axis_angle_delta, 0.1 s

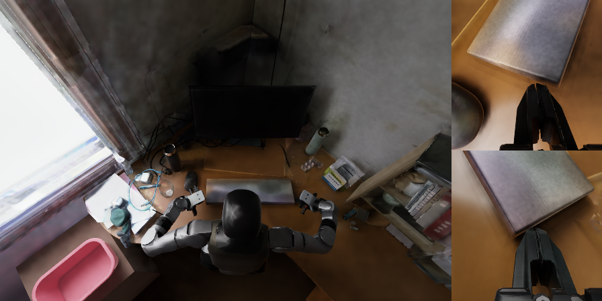R 231 -283 29, 38 60 -70, 89 -44 11, 0. L 190 168 31, 42 -56 -71, -87 -48 -13, 0. Camera -135 50 1164, 47 3 -88, 9 -100 2

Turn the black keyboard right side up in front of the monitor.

right position: -0.5 1.7 0.7; rotation: 0.64 -0.28 0.71 3.7
left position: -0.3 -1.3 1.4; rotation: -0.64 -0.42 -0.64 4.9
